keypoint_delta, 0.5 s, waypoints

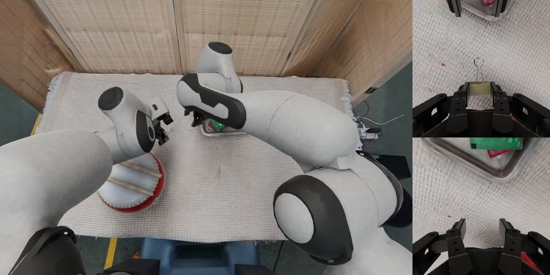R -47 769 399, -28 94 -17, 52 0 -85, 49. L -153 774 332, 21 97 13, 51 0 -86, 30. Camera 889, 1 92 38, 100 -2 0

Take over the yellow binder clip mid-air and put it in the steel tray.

R454501474480493492485492485 L500500500485500526515500475
